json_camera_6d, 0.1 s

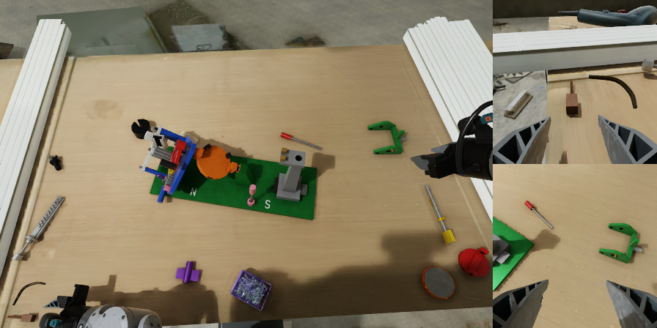R 360 -19 597, -22 -10 97, 92 -35 17, 50. L -432 335 642, -90 14 41, 7 -88 46, 41. Camera 757, 0 -46 -89
{"right": {"position": [0.360, -0.019, 0.597], "rotation": [-0.319, -0.933, -0.164, 0.922, -0.346, 0.174], "gripper": 0.050}, "left": {"position": [-0.432, 0.335, 0.642], "rotation": [-0.429, -0.447, -0.785, 0.075, -0.883, 0.463], "gripper": 0.041}}

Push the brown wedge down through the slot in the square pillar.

{"right": {"position": [0.360, -0.019, 0.597], "rotation": [-0.319, -0.934, -0.164, 0.922, -0.345, 0.174], "gripper": 0.050}, "left": {"position": [-0.446, 0.340, 0.647], "rotation": [-0.429, -0.440, -0.789, 0.057, -0.885, 0.462], "gripper": 0.041}}
